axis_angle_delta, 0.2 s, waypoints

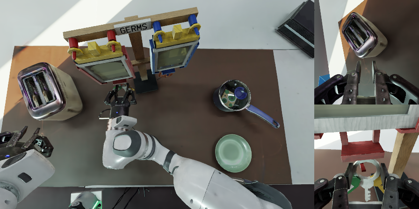R 647 152 166, 96 2 -26, 3 -100 1, 47. L 448 359 368, 48 41 -78, -21 -80 -56, 24. Camera 470 4 763, 15 -2 -99, 0 -100 2

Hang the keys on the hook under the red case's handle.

right position: 1.3 0.8 -1.4; rotation: -0.58 0.13 0.80 0.9; gripper: 0.7
left position: 0.0 0.0 0.0; rotation: -0.14 0.84 0.52 0.5; gripper: 2.4
